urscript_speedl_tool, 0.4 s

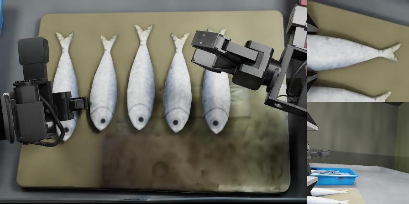R 9 631 295, -93 -4 37, -1 100 8, 73. L -271 800 254, -3 94 34, 100 0 9, 68. Camera 1624, -10 95 30, 99 10 0

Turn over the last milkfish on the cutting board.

speedl(in_tool([-0.027, 0.004, 0.013, -0.04, 0.10, 0.09]), a=5) # right
rq_move(81) # right
speedl(in_tool([0.002, -0.001, -0.001, 0.00, 0.01, 0.00]), a=5) # left
rq_move(137) # left
